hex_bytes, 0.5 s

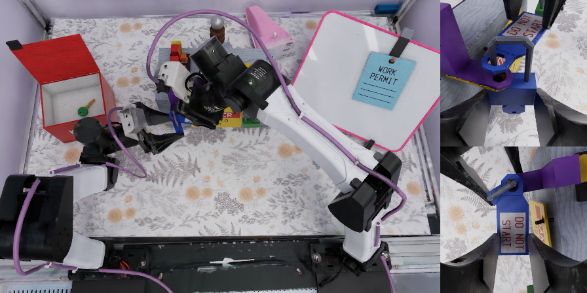R -53 682 296, -62 78 11, 18 0 98, 33. L -107 740 294, 94 -1 33, 33 1 -94, 42. Camera 893, 0 95 31, 100 0 0

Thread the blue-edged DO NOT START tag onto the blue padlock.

7E5800824800800800BFC7CF8007FF800800800A85
